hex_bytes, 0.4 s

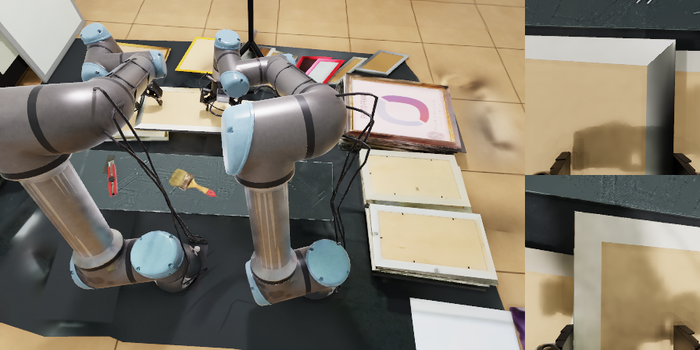R -146 840 718, -19 98 -2, -98 -19 -3, 88. L -413 836 734, 19 98 1, -98 19 -4, 88. Camera 940, 2 89 46, 100 -2 0

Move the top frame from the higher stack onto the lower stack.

8673457208067DB8560007EE33F90A80881D862000
